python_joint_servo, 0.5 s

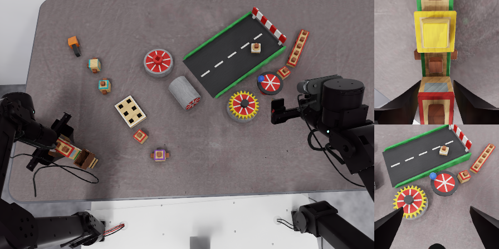R joints 10 62 53 -37 0 0, 313 -250 191, 68 11 -72, 16 -99 0, 91. L joints 22 91 63 -67 5 -36, 236 381 64, -7 -12 -99, 85 -52 1, 43. Camera 76 32 765, 30 -1 -95, -5 -100 0
right.servo_j([0.175, 1.086, 0.932, -0.637, 0.001, 0.004])
right.gripper.move(0.091)
left.servo_j([0.382, 1.594, 1.100, -1.162, 0.088, -0.633])
left.gripper.move(0.043)

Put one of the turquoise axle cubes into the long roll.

right.gripper.move(0.092)
left.servo_j([0.381, 1.591, 1.100, -1.154, 0.068, -0.639])
left.gripper.move(0.045)
